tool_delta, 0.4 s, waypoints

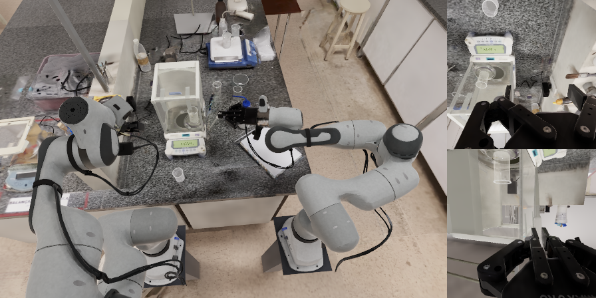R -29 834 670, -95 20 23, -24 -1 -97, 11. L -371 726 512, -5 89 45, -100 -2 -8, 87. Camera 1119, -2 86 51, 100 2 0

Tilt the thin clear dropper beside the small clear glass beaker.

R505585578478513520489
